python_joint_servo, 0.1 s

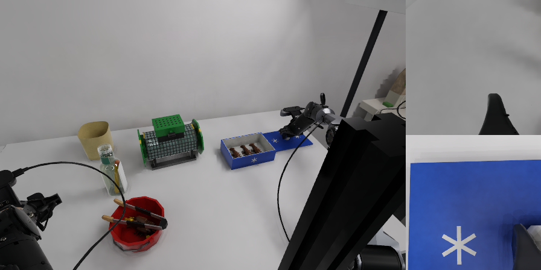R joints -19 139 -115 20 43 -32, 573 -438 30, 50 3 -86, 5 -100 0, 26. L joints 35 40 -40 -8 41 7, 203 417 245, 68 40 -61, 51 -86 0, 44. Camera -143 116 650, 78 -18 -60, -22 -98 0
right.servo_j([-0.330, 2.426, -2.008, 0.345, 0.746, -0.555])
right.gripper.move(0.026)
left.servo_j([0.619, 0.702, -0.691, -0.138, 0.714, 0.124])
left.gripper.move(0.044)

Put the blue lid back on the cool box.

right.servo_j([-0.335, 2.376, -2.070, 0.313, 0.862, -0.510])
right.gripper.move(0.020)
